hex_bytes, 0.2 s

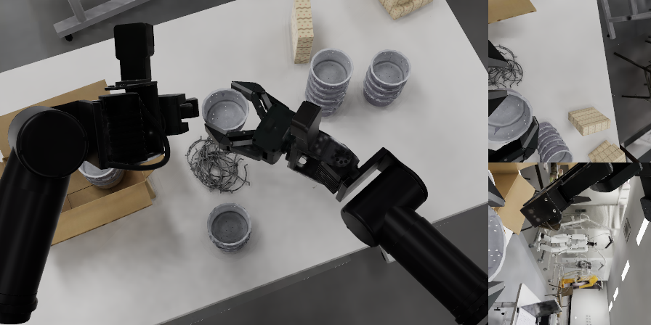R -37 888 431, -87 0 50, 50 0 87, 76. L -96 853 413, 26 82 52, 96 -27 -6, 24. Camera 1105, 0 94 35, 100 0 0

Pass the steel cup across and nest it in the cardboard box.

8017D481B82581181163080484C816800800800C53
